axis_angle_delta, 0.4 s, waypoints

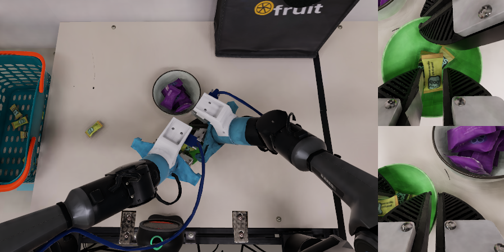R 286 -27 194, 22 64 -74, 85 -49 -17, 7. L 227 8 197, 39 -25 -89, -51 -86 2, 22. Camera 109 -25 847, 27 1 -96, 0 -100 -1

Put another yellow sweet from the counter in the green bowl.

right position: 0.0 0.0 0.0; rotation: -0.27 -0.11 -0.96 0.1; gripper: 0.0
left position: 0.0 -0.3 0.7; rotation: -0.37 0.20 0.91 1.2; gripper: 0.0
